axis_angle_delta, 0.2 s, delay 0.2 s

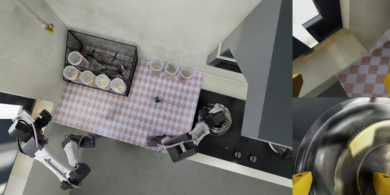R 179 -598 22, 30 -41 -86, -69 -72 10, 71. L 157 441 203, 50 49 -71, 64 -76 -7, 94. Camera 149 -195 1113, 13 2 -99, -1 -100 -2

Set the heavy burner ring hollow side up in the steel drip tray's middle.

right position: -1.3 2.9 5.2; rotation: 0.83 -0.47 -0.31 2.7; gripper: 7.2
